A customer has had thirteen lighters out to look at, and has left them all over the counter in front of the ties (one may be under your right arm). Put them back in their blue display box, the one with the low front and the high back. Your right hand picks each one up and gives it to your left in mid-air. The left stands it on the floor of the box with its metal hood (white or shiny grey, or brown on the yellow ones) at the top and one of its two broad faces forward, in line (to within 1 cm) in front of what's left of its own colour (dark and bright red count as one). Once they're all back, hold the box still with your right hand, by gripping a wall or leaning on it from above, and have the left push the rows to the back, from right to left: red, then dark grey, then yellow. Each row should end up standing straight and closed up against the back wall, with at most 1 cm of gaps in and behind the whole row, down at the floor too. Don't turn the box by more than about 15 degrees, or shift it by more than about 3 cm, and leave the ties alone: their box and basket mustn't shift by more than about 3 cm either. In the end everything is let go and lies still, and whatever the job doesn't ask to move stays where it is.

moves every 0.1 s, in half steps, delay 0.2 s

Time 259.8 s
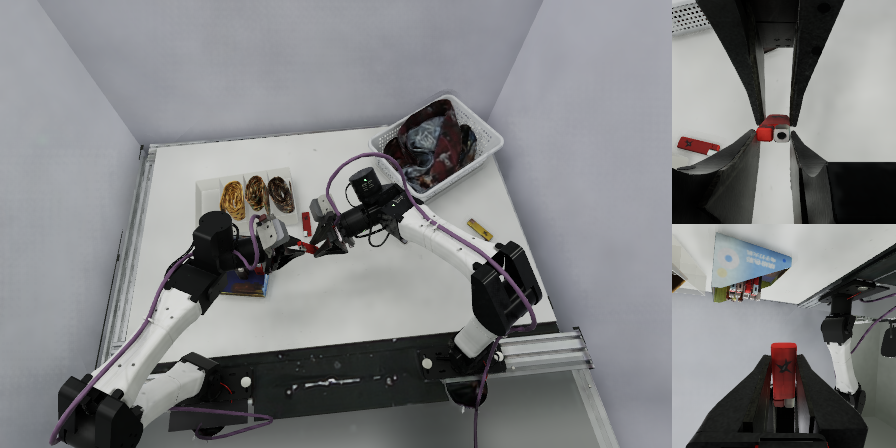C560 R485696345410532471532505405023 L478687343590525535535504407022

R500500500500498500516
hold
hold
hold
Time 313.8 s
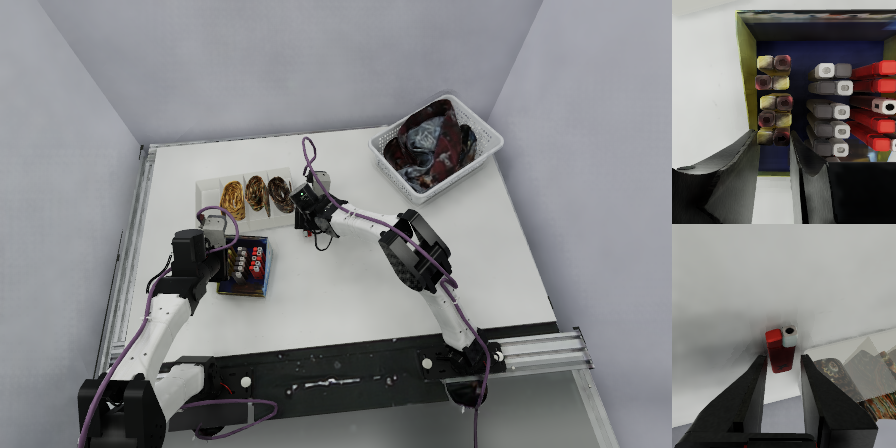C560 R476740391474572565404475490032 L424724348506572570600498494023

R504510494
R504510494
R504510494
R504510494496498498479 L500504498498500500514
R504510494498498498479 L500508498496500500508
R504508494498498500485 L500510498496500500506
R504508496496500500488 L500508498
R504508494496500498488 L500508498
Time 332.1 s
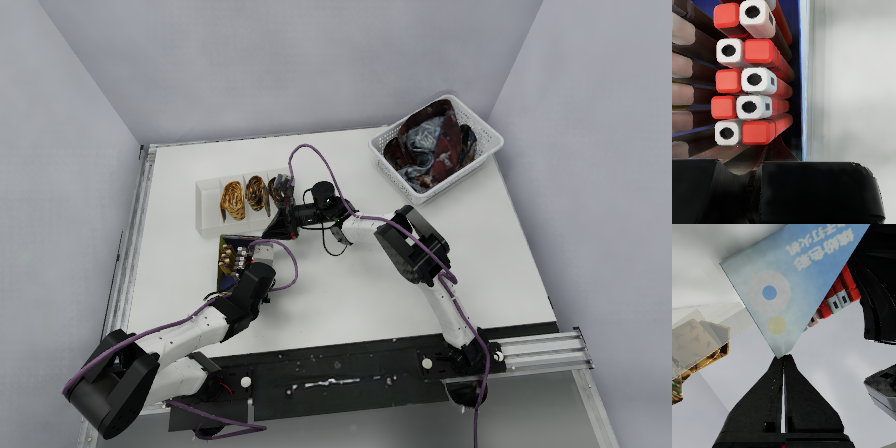C560 R450718368401507491504448415000 L444739342495565576599513495000

R504526496493500491500 L507484541516508503500
R502526496491500491500 L505486537514506503500
R504526496493500491500 L503488532512506503500
R504526496493500491500 L504490522510506503500
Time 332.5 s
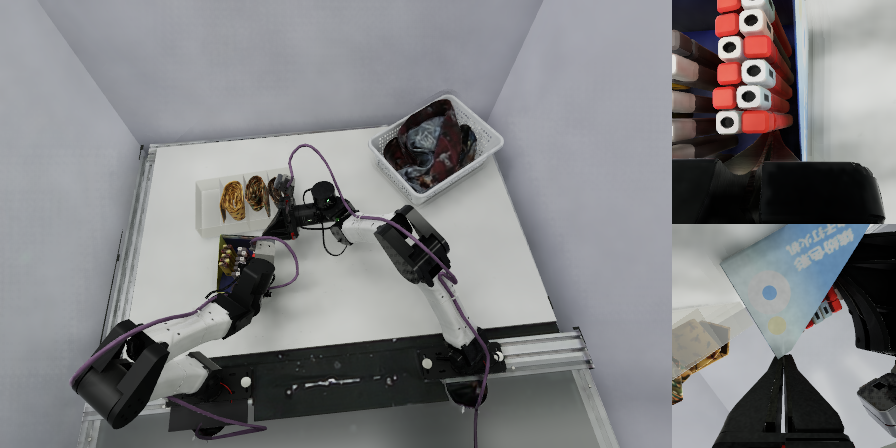C560 R450718368401507491504448415000 L444738347496560580599514495000

R504526496493500491500 L505492516508506503500
R504526496491500491500 L503494510504504502500
R504526496491500491500 L501498506
R504526496493500491500 L502500504
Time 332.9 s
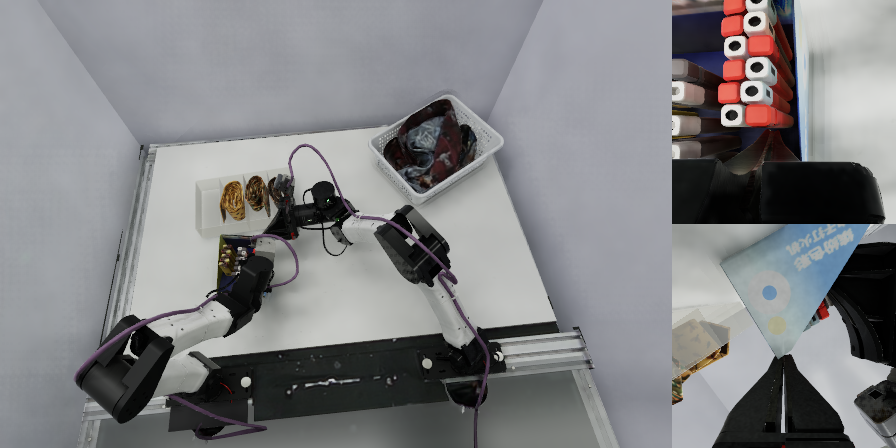C560 R450718368401507491504448415000 L445737350496557582599514494000

R502526496493500491500 L500500504
R502526496491500491500 L500500504
R504526496491500491500 L502498504
R504526496493500491500 L504498504
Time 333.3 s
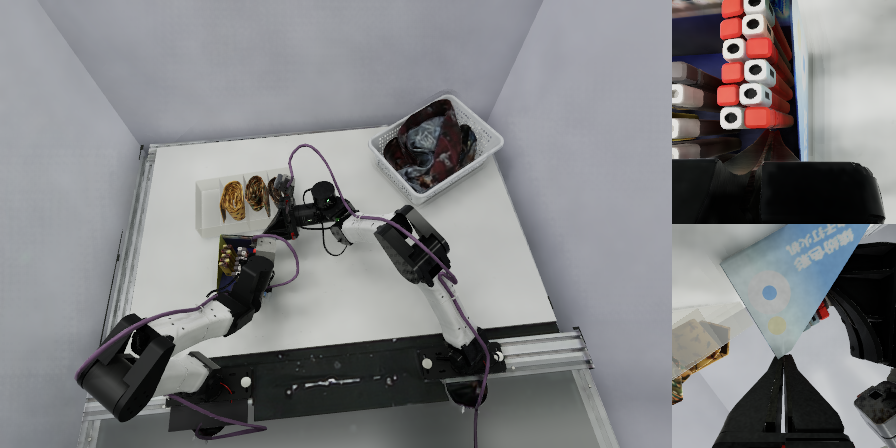C560 R450718368401507491504448415000 L445738350496557582599516494000

R504526496493500491500 L504496504
R502526496491500491500 L504496504
R504526496491500491500 L504496502
R504526496491500491500 L506496502
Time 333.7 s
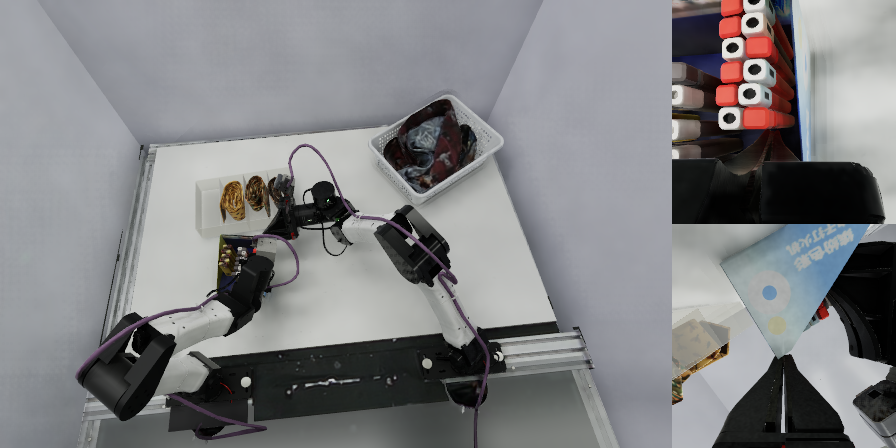C560 R450718368401507491504448415000 L444738350496557582598517493000

R504526496493500491500 L506496502
R504526496493500491500 L506496502
R504526496493500491500 L504496502
R504526496491500491500 L504496502
R502526496491500491500 L504496502
R504526496491500491500 L504496502
R504526496493500491500 L504496502
R504526496493500491500 L504496502
R502526496493500491500 L502496502
R504526496491500491500 L502496502
R504526496491500491500 L502496502
R504526496493500491500 L502496502
R504526496493500491500 L502496502
R502526496491500491500 L502496502
R504526496491500491500 L502498494498500500500
R504526496493500491500 L501500484496500500500
R504526496493500491500 L505488462492500497500
R502526496491500491500 L505478444488498497500
R504526496491500491500 L500468426488498501500
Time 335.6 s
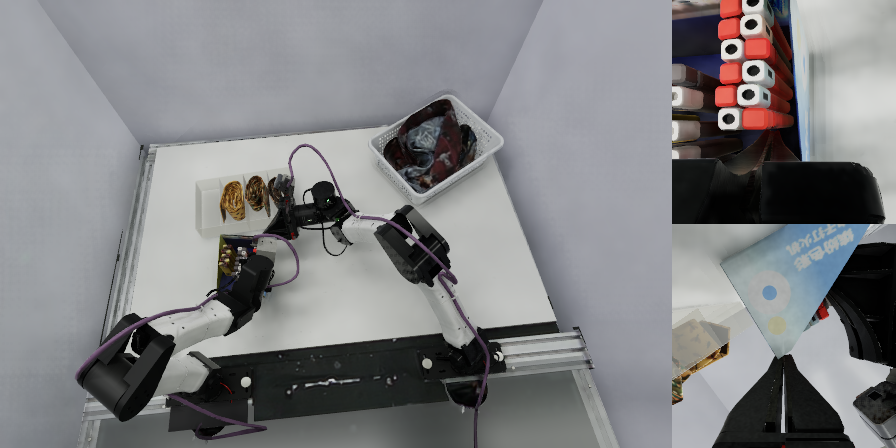C560 R450718368401507491504448415000 L445736349497557582599515493000

R504526496491500491500 L485472412483494507500
R504526496493500491500 L446490403479492508500
R504526496491500491500 L416502401477490508500
R504526496493500491500 L393528413477490508514
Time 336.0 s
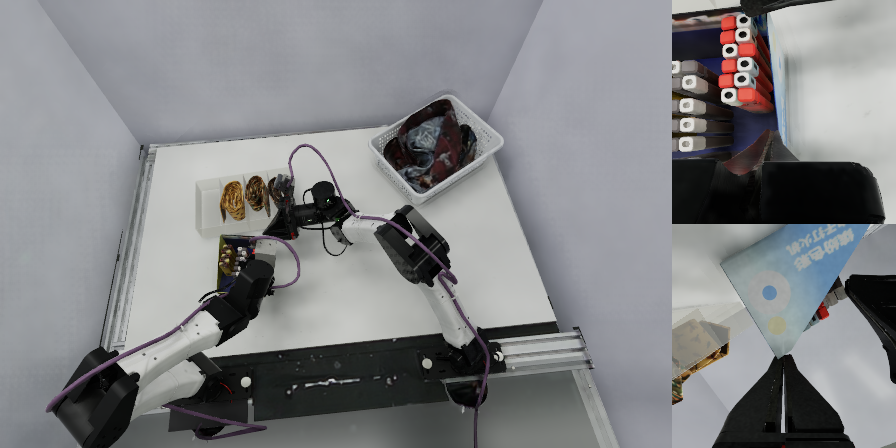C560 R450718368401507491504448415000 L450725342505554584599508489000

R504526496493500493500 L390560421473492508508
R502526496493500491500 L411596436467498513508
R502526496493500491500 L438612449462504519500
R504526496493500491500 L471602465464510519500
